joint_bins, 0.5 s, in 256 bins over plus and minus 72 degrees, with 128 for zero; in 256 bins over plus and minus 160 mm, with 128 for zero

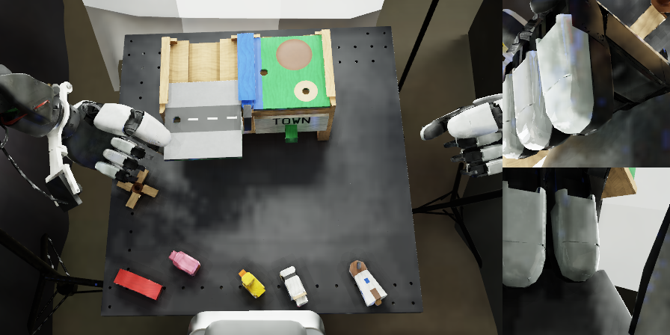R joints -32 -55 102 82 -70 -33, 410 -218 208, 22 89 41, -25 -35 90, 34, tips 39 102 68, 41 43 74, 22 74 4, 36 74 -10, 49 73 -28. L joints 20 -64 98 -38 64 1, 435 144 118, -1 -100 0, 2 0 -100, 45, tips 24 -106 85, 23 -34 87, 23 -73 23, 39 -70 12, 57 -68 2. Camera 129 -10 839, 35 4 -94, 0 -100 -5

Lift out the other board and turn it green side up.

128 128 128 128 128 128 110 128 128 128 128 128 128 128 128 128 128 128 128 128 128 128 127 125 129 129 127 125 0 129 144 124 129 113 123 128 128 128 128 128 128 128 128 128
